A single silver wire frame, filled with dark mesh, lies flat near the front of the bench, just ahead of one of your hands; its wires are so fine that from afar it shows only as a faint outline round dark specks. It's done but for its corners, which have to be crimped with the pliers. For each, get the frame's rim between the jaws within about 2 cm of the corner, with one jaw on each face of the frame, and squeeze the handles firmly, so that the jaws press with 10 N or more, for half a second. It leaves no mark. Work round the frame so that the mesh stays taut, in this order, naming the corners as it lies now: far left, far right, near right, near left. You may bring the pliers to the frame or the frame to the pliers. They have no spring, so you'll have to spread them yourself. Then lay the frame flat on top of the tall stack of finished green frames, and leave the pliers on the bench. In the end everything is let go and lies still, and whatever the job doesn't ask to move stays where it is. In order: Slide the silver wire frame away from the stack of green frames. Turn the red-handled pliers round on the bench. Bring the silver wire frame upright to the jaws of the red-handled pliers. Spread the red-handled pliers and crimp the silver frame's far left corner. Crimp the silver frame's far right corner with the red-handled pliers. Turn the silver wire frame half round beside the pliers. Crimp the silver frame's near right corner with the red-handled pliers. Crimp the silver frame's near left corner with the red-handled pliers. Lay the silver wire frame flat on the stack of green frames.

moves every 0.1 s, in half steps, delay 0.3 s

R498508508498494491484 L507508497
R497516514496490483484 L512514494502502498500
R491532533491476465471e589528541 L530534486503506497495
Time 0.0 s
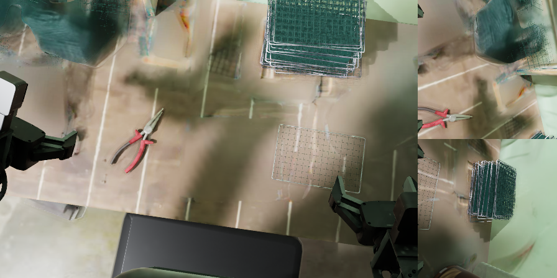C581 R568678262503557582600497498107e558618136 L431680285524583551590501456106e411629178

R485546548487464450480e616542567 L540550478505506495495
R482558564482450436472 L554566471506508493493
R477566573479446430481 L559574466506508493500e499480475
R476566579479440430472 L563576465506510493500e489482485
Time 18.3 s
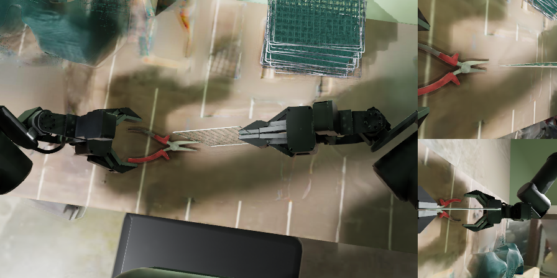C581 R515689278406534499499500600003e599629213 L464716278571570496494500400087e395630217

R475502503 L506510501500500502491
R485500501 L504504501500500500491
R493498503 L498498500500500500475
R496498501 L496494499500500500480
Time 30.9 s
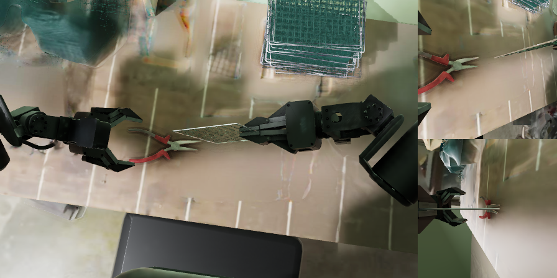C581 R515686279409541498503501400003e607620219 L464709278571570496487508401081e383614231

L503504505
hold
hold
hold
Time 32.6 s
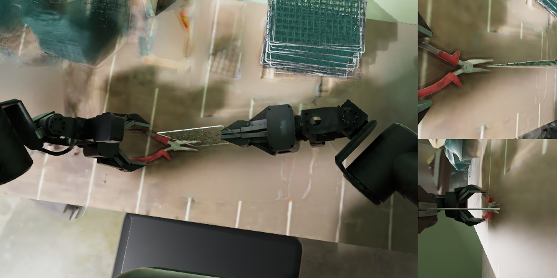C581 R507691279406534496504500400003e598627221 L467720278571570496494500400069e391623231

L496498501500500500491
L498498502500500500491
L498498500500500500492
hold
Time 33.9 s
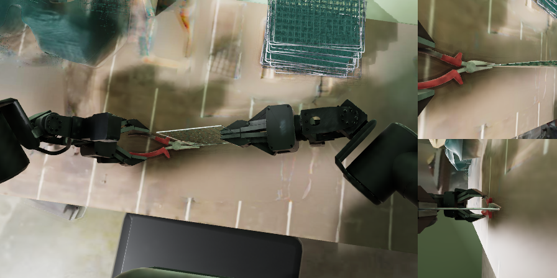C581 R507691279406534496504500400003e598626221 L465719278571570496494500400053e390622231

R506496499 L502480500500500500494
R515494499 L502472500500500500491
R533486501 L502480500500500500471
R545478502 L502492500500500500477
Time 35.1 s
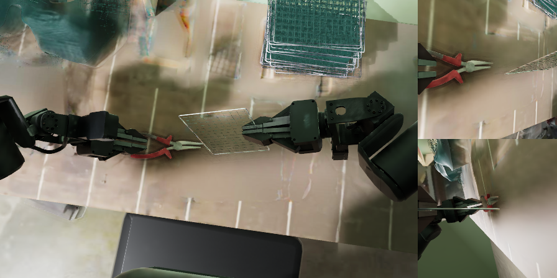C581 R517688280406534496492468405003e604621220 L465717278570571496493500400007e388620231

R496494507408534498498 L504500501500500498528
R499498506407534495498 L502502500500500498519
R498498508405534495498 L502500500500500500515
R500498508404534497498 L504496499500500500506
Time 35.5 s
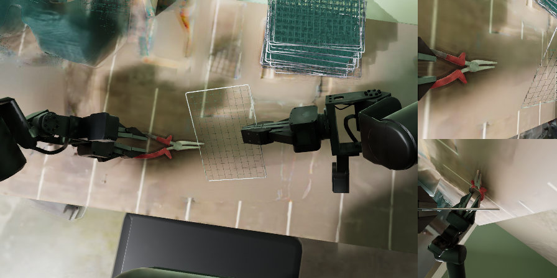C581 R516688279406534496472417452003e603620225 L464719278570571496493500400022e389622231

R501500506406536497498 L506482499
R503504505405536495498e460528503 L504474501
R502508498398538496498 L502480500500500500513
R501510496394538497498 L500490500500500500513
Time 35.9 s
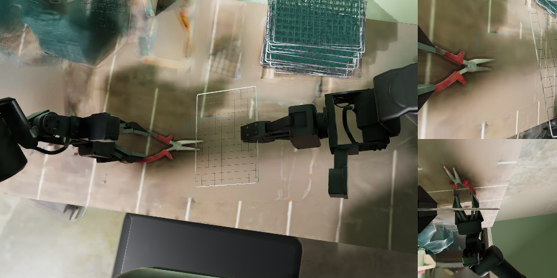C581 R516687279406534496466409523003e596623231 L465718278571571495493500400040e389621231

R505512487413528497498e519510463 L498498500500500500509
R507512479398530498498e535502453 L498498502500500500522
R501510476389534500498 L500500502500498500520
R496506474406528499498e542488460 L500500502500498500529
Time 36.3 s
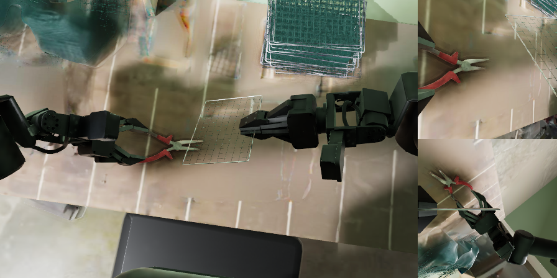C581 R515687283406534499475432569003e593625230 L466715278571571495493500400051e387619231

R492504474434516500498 L500500502502500500518
R492498488467510501498 L500500502502500500512
R495500493485504501498
R497500495
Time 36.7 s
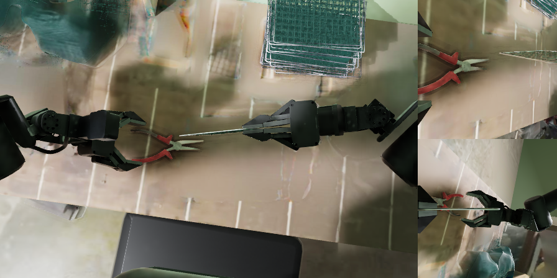C581 R517688281406535497493489599003e600624223 L466715278570571495493500400080e387619231

R497500495
R497500495
R499502496
R499502496
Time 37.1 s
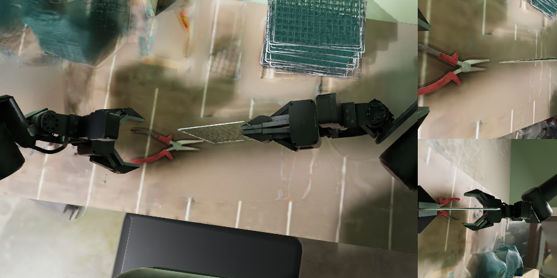C581 R516688280406534497496500600003e602623222 L466715278570571496493501400087e387619231

hold
hold
hold
hold
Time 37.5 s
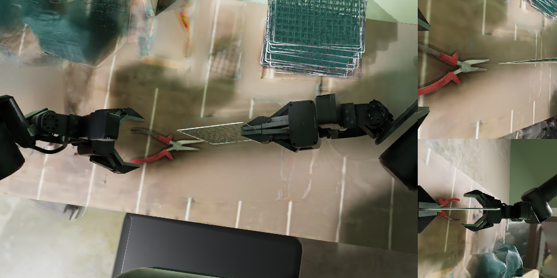C581 R516688280406534496496500600003e602623222 L466715278570571496494501400087e387619231

R498504500 L500504500
R496506499 L502508498
R484512498500498498498 L509518498
R473514500 L515526497498500500500
R465510500 L513526499
R465506502 L511520498
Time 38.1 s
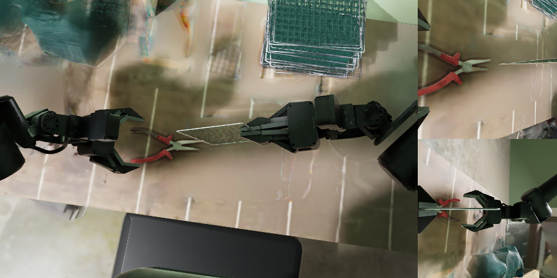C581 R515689280406534496496500600003e601624222 L466716278570571496494501400087e388620231

R475504501 L506510499498500500491
R484500500 L504504499498500500491
R494500501 L498498500500500500475
L496496499500500500480
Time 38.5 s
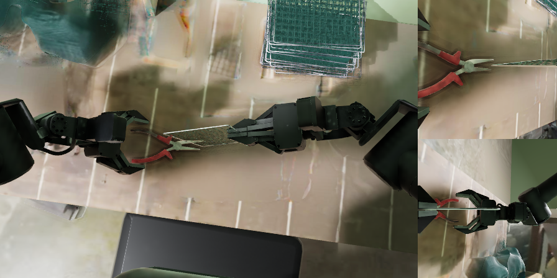C581 R509691279406535496495500600003e598626223 L467720278570571496494500400086e390623231

L494494499498500500469
L494496499498500500479
L498498498500500500487
L500500498500500500491
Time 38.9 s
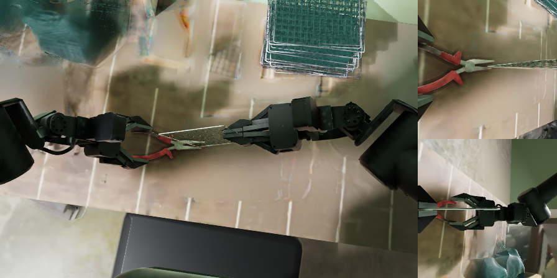C581 R508691279406535495495500600003e598626223 L467719279570571496494500400060e390623231

L500500498500500500492
L500500498500500500492
hold
hold
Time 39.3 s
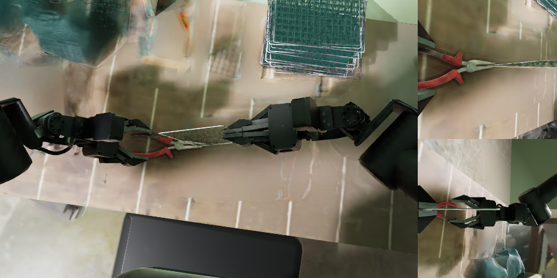C581 R508691279406535496495500600003e598626223 L467719278570571496494500400051e390623231

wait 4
L500500498500502500518
L500500498500502500518
L500492500500500500520
L500486502500500500510
R510496500 L491456502500496500505
R518494502 L485430501500490500500
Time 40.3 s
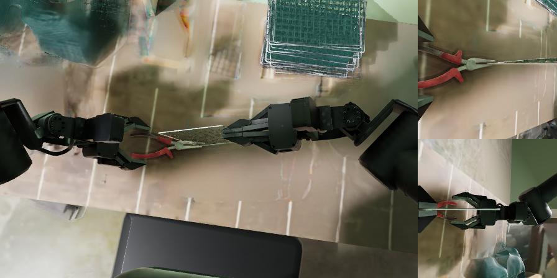C581 R508691279406535496495500600003e598626223 L467719278570571495493500400067e389622231

R536486504 L460420495500476500500
R546478504 L440424486500466500500
R542472505 L411434476500454502500
R528466502 L400440471500444502500
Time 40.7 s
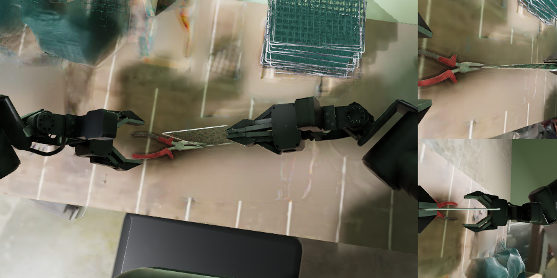C581 R510690279406535495495500600003e599625223 L465709278571570500500500400073e383613230

R516448502504502501498 L411458466496454501500
R510434502508504502498 L434470467496468501500
R514434503518512500498 L464484480498482502500
R520444502527520498498 L482496488498494502500
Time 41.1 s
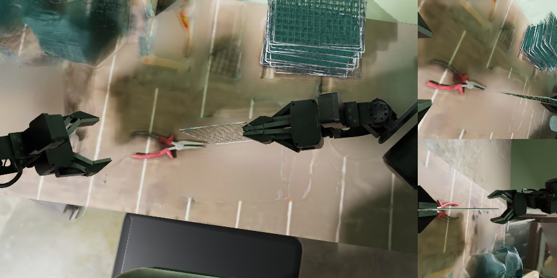C581 R517685280406535496496500600003e605621220 L448695276567570526535501406073e372590230

R531470497538530494498e542472432 L495498497
R534486493545536492498e535478426 L496500499
R538498488542538487498
R538500488541536483498
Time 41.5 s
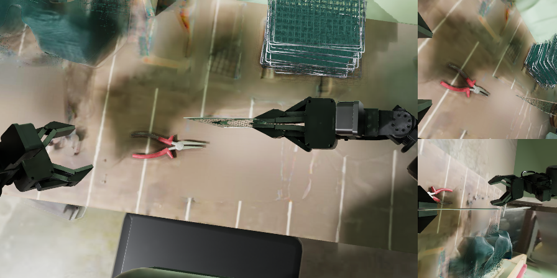C581 R521674282408536513508483598003e613614214 L442692273563570532546500411073e371580233

R537502490540536476498
R537502490537536471498
R535498491534536469498
R534500493530538466498
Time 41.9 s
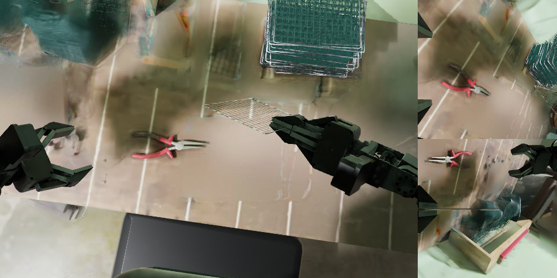C581 R529673282421536550529450582003e619609201 L441692273563570532546500411073e371580233

R532502505525536461498
R532502520522536458498
R533498544518536457498
R532500556512538458498
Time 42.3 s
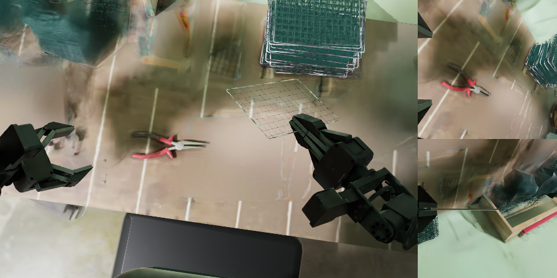C581 R538673283449536578532424556003e621606195 L441692273563570533546500411073e371580233

R532498569507536459498e439582535
R529498572505532460498e432576554
R524500567501524469498
R515500563499516477498
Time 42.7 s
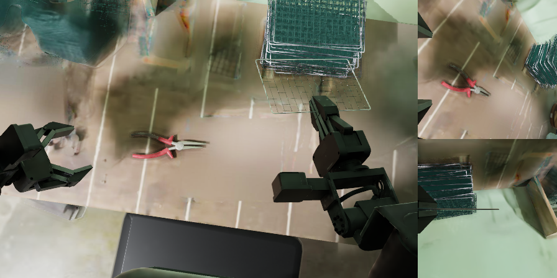C581 R547674293485538591516410540003e614616197 L441692273563570533546500411073e371580233

R508498547501508488498
R502498529
R501500513
R501500506
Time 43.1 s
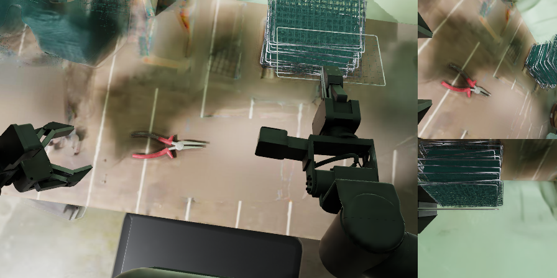C581 R552674307508537592503407537003e604626208 L441692273563570533546500411073e371580233

hold
hold
hold
hold
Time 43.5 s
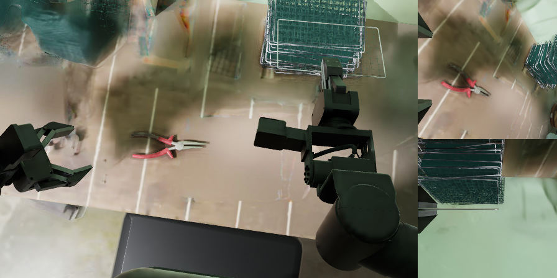C581 R552674308508538592503407537003e603626210 L441692273563570533546500411073e371580233

R501504513
R503510525
R506522557504498499498
R509534580506498499498
R514542583
R513542577504500499498
R509536549
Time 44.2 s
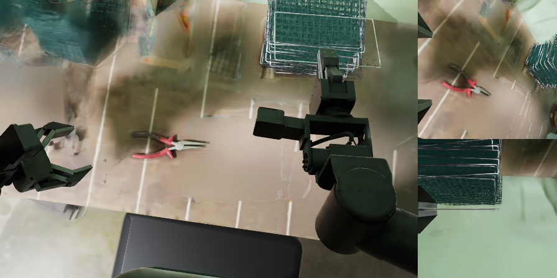C581 R552678316507537593503407537003e601627213 L441692273563570533546500411073e371580233

R508530526
R502520509
R502510502
hold
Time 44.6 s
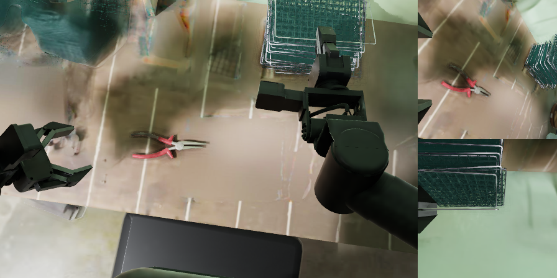C581 R554686328506535594503406535003e595630218 L441692273563570533546500411073e371580233

hold
hold
hold
R500502500498500500515
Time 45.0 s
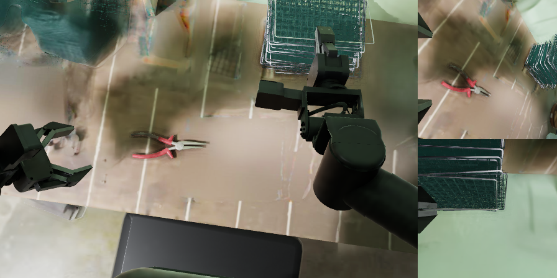C581 R554688329507534594502406534003e594630219 L441692273563570533546500411073e371580233

R500504498496500501515
R500508498487500501521
R500510498479500501513
R500510498475500501507
R499510496475500503500
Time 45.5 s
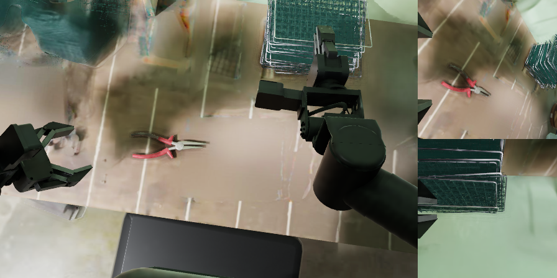C581 R554689329506537593503407537016e594630219 L441692273563570533546500411073e371580233

R500506484484500500500
R498500473492500500500
R496498454496500501506
R494494443498500500506
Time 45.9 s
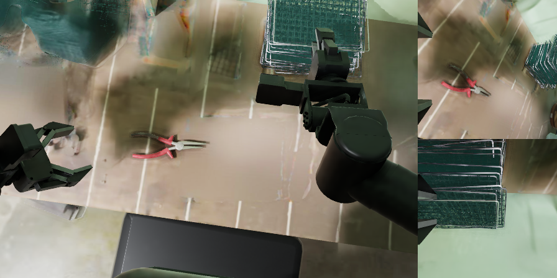C581 R554691327506552585504414552025e596628222 L441692273563570533546500411073e371580233

R494484435498500500510
R493472433498498502507
R492464428498498502510
R493462423498500500507
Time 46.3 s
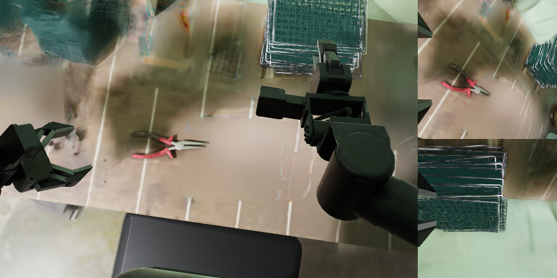C581 R554689319507553584504415553030e599627218 L441692273563570533546500411073e371580233

R491470432498500502510
R491478447498498502507
R497488469498498500508
R498498483498500500505e500506482
